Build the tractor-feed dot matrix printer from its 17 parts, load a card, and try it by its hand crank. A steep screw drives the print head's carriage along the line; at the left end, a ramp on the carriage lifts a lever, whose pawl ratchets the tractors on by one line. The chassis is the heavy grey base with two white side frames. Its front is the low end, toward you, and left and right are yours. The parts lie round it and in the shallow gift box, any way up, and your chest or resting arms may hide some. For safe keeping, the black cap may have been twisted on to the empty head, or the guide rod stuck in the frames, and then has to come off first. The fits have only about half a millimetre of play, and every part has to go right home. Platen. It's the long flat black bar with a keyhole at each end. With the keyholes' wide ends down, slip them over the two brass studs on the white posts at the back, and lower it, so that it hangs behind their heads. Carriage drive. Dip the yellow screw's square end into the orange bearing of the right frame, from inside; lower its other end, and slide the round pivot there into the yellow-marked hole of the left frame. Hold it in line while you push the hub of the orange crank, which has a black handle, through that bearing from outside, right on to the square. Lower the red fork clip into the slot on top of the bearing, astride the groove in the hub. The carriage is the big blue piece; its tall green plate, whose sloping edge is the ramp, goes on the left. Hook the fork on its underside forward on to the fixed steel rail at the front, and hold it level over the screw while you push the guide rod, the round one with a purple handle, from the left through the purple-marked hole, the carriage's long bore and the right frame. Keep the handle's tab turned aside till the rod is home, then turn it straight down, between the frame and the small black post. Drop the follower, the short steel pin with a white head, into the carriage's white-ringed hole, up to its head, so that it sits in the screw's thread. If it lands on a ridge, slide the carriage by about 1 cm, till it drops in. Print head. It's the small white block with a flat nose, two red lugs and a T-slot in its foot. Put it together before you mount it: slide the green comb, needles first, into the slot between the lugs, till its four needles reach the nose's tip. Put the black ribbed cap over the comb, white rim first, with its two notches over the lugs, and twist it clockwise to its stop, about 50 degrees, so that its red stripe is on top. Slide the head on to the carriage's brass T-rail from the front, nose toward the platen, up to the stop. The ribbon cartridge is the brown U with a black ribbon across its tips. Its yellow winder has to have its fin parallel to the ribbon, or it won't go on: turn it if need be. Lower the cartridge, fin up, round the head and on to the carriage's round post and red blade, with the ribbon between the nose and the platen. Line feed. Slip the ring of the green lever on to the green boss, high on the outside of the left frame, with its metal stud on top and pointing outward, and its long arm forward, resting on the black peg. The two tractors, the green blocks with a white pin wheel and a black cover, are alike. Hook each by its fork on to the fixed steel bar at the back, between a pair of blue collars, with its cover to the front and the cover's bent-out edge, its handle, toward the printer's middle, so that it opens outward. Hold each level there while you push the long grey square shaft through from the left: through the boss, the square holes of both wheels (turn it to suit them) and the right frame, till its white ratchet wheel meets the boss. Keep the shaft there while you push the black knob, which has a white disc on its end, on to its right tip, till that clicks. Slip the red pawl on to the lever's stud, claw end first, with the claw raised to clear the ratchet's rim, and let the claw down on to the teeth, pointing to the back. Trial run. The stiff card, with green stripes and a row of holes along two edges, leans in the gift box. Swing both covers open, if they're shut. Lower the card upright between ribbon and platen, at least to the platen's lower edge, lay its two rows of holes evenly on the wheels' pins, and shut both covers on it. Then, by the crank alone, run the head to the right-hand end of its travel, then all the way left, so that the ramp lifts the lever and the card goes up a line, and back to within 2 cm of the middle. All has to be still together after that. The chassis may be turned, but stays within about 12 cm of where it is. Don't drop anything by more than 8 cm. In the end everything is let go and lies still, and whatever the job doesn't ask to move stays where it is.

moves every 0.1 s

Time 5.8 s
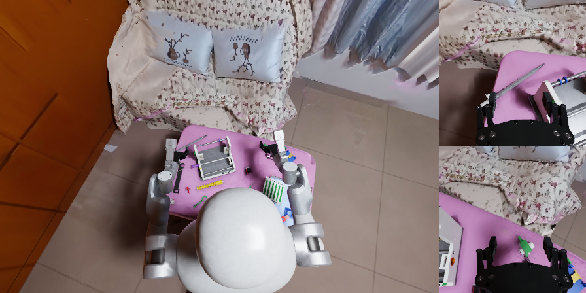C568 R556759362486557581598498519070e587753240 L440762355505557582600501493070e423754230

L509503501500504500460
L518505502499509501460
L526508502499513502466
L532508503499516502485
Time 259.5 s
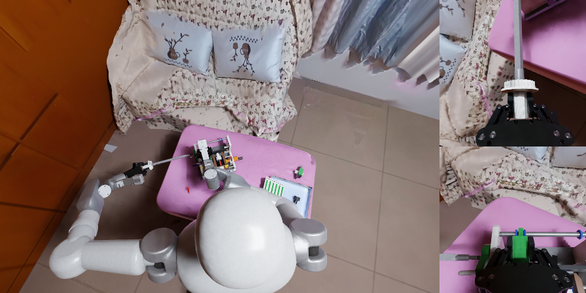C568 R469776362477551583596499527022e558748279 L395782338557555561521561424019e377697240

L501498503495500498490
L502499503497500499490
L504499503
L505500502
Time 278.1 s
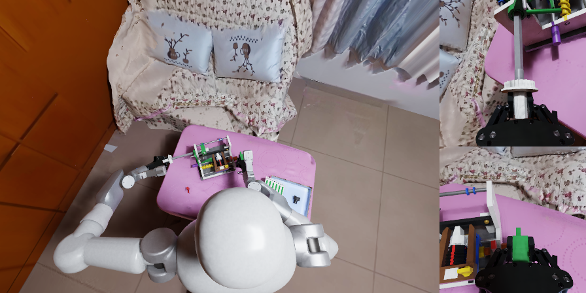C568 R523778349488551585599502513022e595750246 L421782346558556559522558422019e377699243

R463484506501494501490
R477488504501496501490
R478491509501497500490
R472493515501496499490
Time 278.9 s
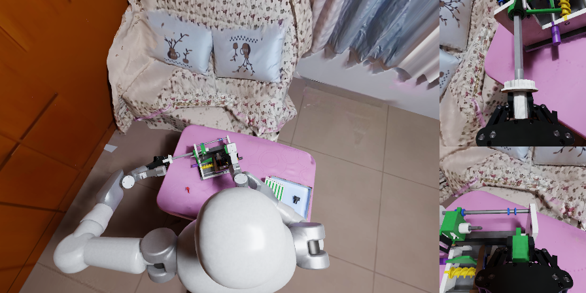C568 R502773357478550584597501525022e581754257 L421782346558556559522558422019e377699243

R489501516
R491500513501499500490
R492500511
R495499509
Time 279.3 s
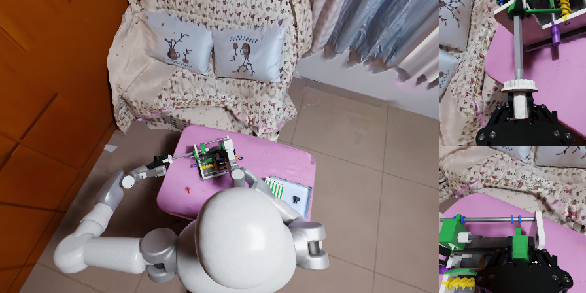C568 R499774362478550584597500526022e578754261 L421782346558556559522558422019e377699243

R496499506
R497501506
R497503506
R497502506
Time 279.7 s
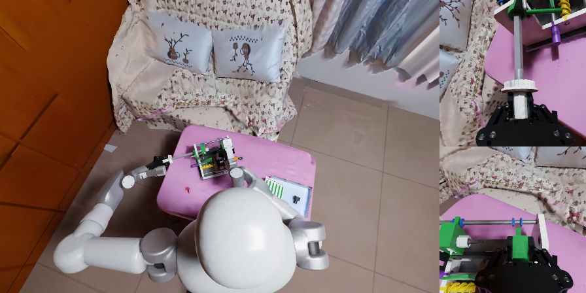C568 R498776364478550584597500526022e577754262 L421782346558556559522558422019e377699243

R498502505
R499500504
R499498502
R499497501
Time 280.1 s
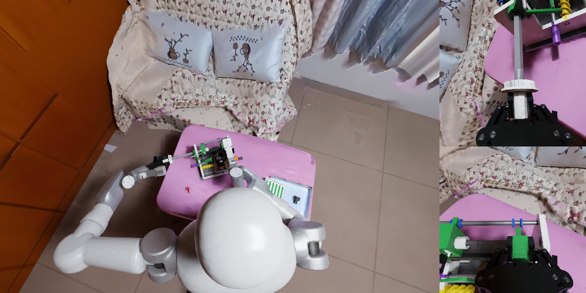C568 R498777365478550584597500526022e576754263 L421782346558556559522558422019e377699243

R499497501
R499497501
R499497501
R500498501
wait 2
R500499501500499500490
R500499501
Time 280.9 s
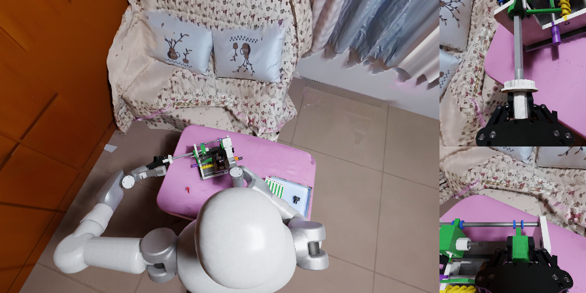C568 R497776365477549584596500526022e576753263 L421782346558556559522558422019e377699243

R500499504
R499499506
R499500505
R499500505
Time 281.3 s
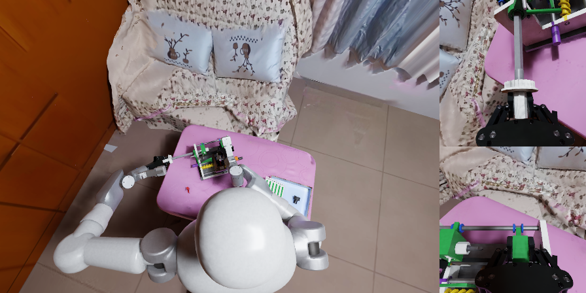C568 R497776367477549584596500527022e576753265 L421782346558556559522558422019e377699243

R499500506
R499500505
R499501505
R498500506
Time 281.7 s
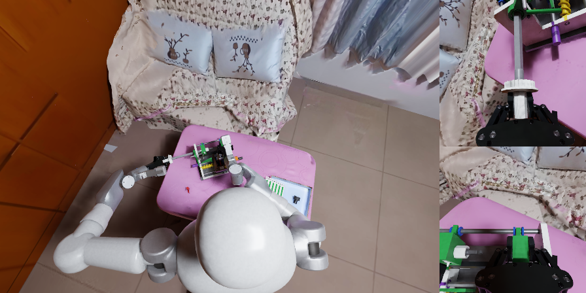C568 R496776369477550584596500527022e575753266 L421782346558556559522558422019e377699243

R499500506
R499500504
R500500502
hold
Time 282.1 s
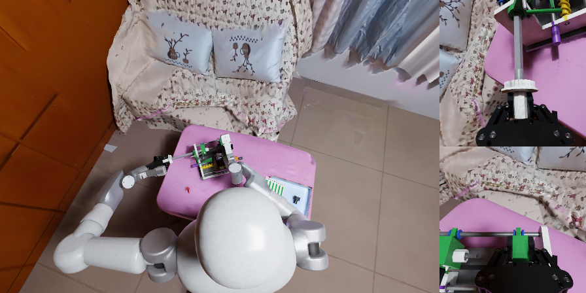C568 R496776370477550584596500527022e574753267 L421782346558556559522558422019e377699243

hold
L501500500
L502500501
L504500501
L507499502
L508499502
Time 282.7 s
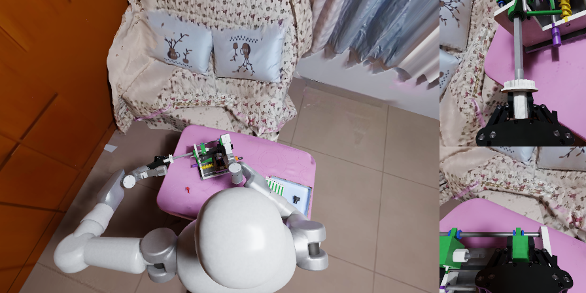C568 R496776370477550584596500527022e574753267 L422782346558557559522558422019e377699243

L509499502
L509500503
L509500503
L508499502
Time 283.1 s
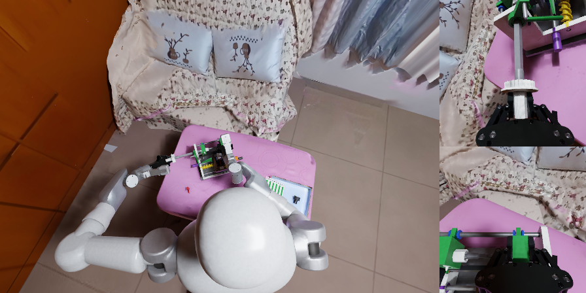C568 R496776370477550584596500527022e574753267 L426782347558557559522558422019e378700244

L508499502
L508499502
L509499502
L509499503
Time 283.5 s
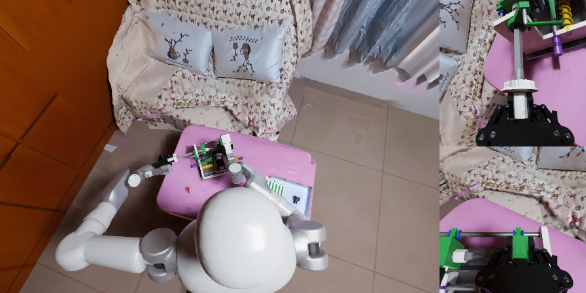C568 R496776370477550584596500527022e574753267 L428782348558557559522558422019e378701244

L509499503
L508499502
L508499502
L508500503
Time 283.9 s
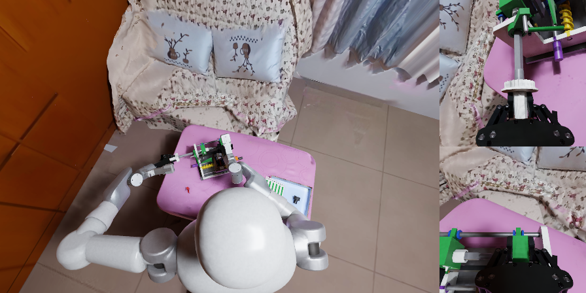C568 R496776370477550584596500527022e574753267 L431782349558557559522558422019e378701245

L509500503
L506500502
L506499502
L507499502
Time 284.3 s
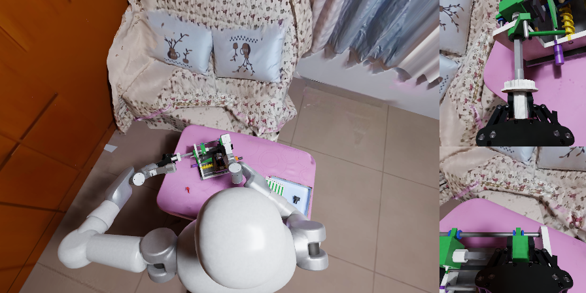C568 R496776370477550584596500527022e574753267 L433782349558557559522558422019e378702246

L509499503
L508500503
L508499502
L508499502
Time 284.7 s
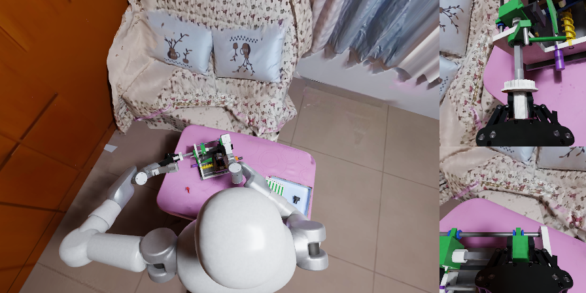C568 R496776370477550584596500527022e574753267 L436782350558557559522558422019e379703247

L508499503
L509499503
L508499503
L508499503
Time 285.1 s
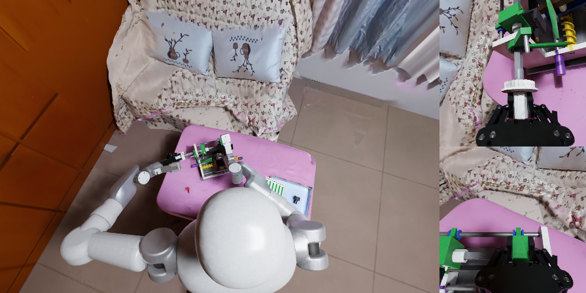C568 R496776370477550584596500527022e574753267 L439782351558557559522558422019e379703248

L508499503
L508499502
L508499502
L509499503
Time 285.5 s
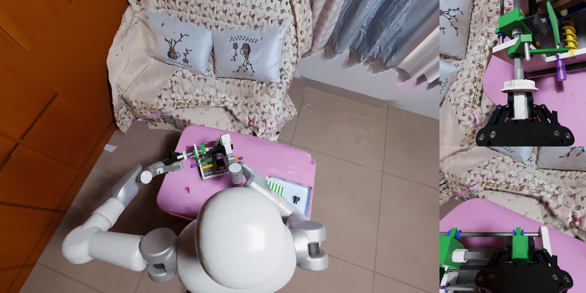C568 R496776370477550584596500527022e574753267 L441782352558557559522558422019e379704249

L509499503
L508499502
L508499502
L509499503
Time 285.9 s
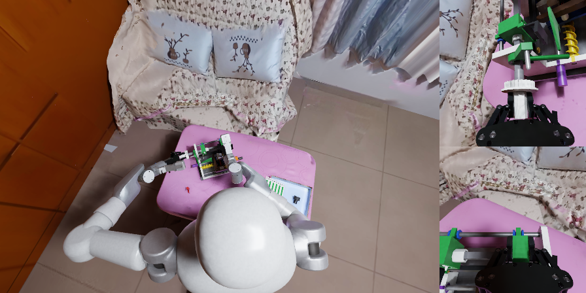C568 R496776370477550584596500527022e574753267 L444782352558557559522558422019e380705250

L509499503
L508499502
L508499502
L509499502
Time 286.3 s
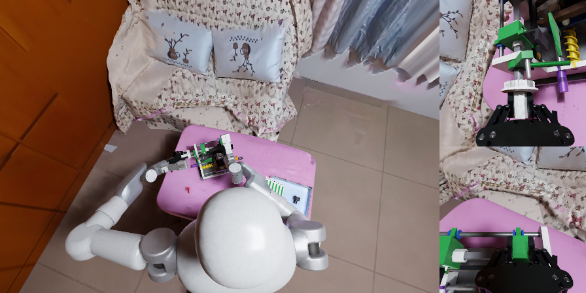C568 R496776370477550584596500527022e574753267 L446782353558557559522558422019e380706251

L509499503
L508499503
L509500503
L509500502
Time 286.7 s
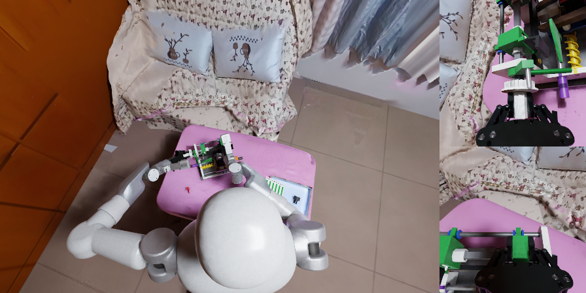C568 R496776370477550584596500527022e574753267 L449782354558556559522558422019e381707252

L509500502
L508500502
L505500501
L503500500
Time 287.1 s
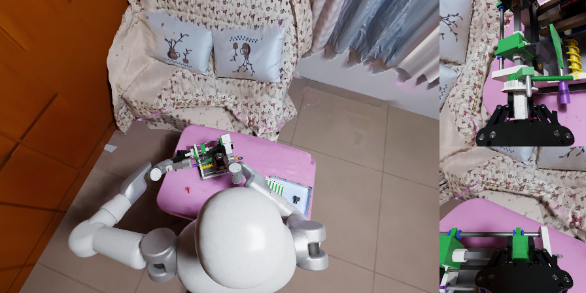C568 R496776370477550584596500527022e574753267 L451782355558556559522558422019e381708253

hold
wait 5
R500500500500500499514
R500500500500500499513
R500500500500500499511
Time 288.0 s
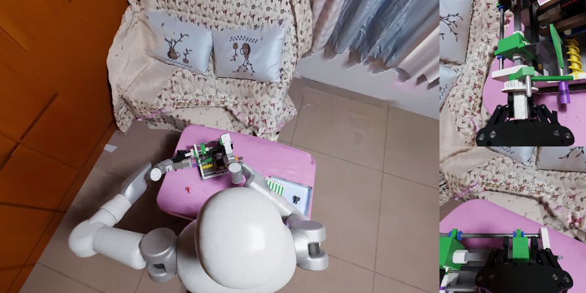C568 R496776370477549584596500527032e574753267 L451782355558556559522558422019e381708253

hold
R500502499
R500502499
R501502499
R501502499
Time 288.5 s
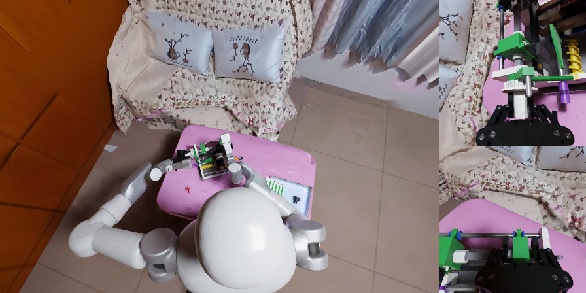C568 R496776370477550584596499527033e574753267 L451782355558556559522558422019e381708253

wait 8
R500493500
R500487500
R503476500500500501500
R506470498499501502500
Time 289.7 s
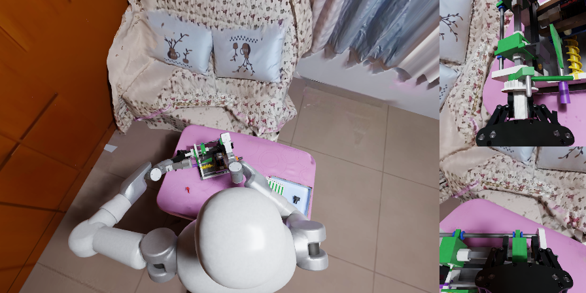C568 R497771369477551583596499527033e574753267 L451782355558556559522558422019e381708253

R519479493497502503508
R528493487494503503508
R528502488495503502505
R526504488495503502500
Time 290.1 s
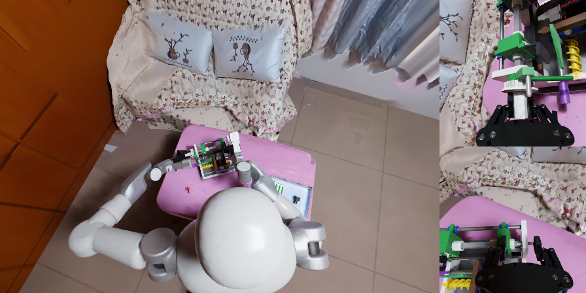C568 R506768364478556580597504524041e578753262 L451782355558556559522558422019e381708253

R530508485494503502500
R533509484493504502500
R521506490496502501500
R520506490496502501500
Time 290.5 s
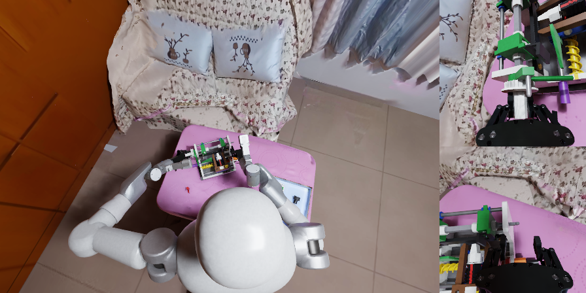C568 R515771359480561577598507520041e583753256 L451782355558556559522558422019e381708253

R526508486494503502500
R533511484493504502500
R520506491496502501500
R520507490496503501500
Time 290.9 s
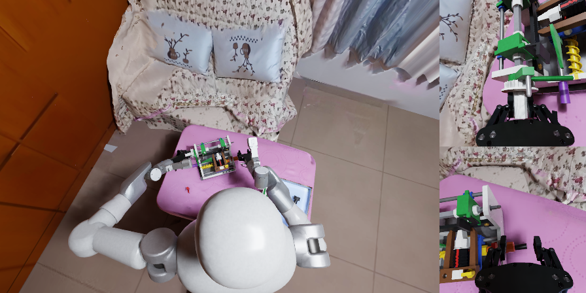C568 R526774354481567572598512515041e588753249 L451782355558556559522558422019e381708253

R525508486494503502500
R533512482493504501500
R521506490496503500500
R520507489495503500500
